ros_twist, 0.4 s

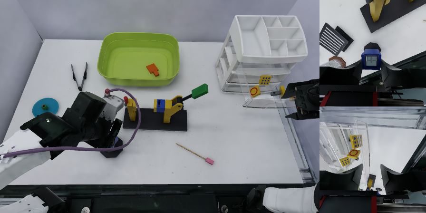R 285 -427 191, 23 -25 -94, -97 -3 -22, 60. L 214 167 103, 41 -23 -88, -49 -87 0, 54. Camera -3 6 704, 49 -3 -87, -1 -100 3

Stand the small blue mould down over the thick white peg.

right_twist: {linear: {x: 0.000, y: 0.000, z: 0.000}, angular: {x: 0.00, y: 0.00, z: 0.00}}
right_gripper: {position: 0.060}
left_twist: {linear: {x: 0.000, y: 0.001, z: -0.049}, angular: {x: 0.00, y: 0.00, z: 0.00}}
left_gripper: {position: 0.013}
